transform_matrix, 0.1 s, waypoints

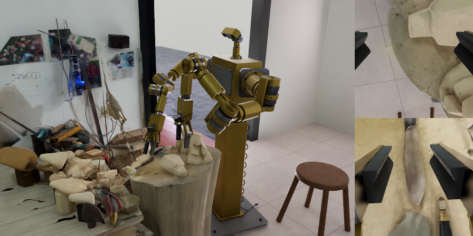R 547 124 50, 41 42 -81, 52 -84 -17, 38. L 455 417 217, 6 1 -100, 5 -100 0, 81. Camera 939 1677 841, -32 -88 -34, -94 34 0
right matrix: 0.752 0.519 0.406 0.547 0.351 -0.837 0.420 0.124 0.558 -0.174 -0.812 0.050; gripper: 0.038
left matrix: 0.997 0.051 0.064 0.455 0.051 -0.999 0.005 0.417 0.064 -0.002 -0.998 0.217; gripper: 0.081

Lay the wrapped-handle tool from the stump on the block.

right matrix: 0.743 0.533 0.405 0.539 0.364 -0.830 0.423 0.069 0.562 -0.166 -0.811 0.067; gripper: 0.043
left matrix: 0.997 0.049 0.064 0.455 0.048 -0.999 0.008 0.417 0.064 -0.005 -0.998 0.217; gripper: 0.082
